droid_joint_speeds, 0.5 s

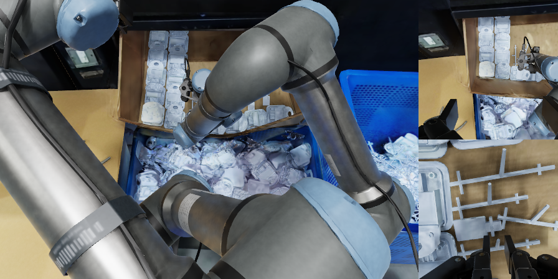R joints -46 -138 -106 -5 70 -43, 641 87 -46, 49 -1 -87, 87 -13 49, 17. L joints -44 -53 -109 -84 70 40, 374 281 485, 52 3 -86, 1 -100 -3, 88. Camera -146 22 856, 55 5 -83, 5 -100 -3

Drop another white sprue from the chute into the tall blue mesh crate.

[0.00, -0.02, 0.01, 0.00, 0.00, 0.00, 1.00, 0.00, 0.00, 0.00, 0.00, 0.00, 0.00, 0.00]
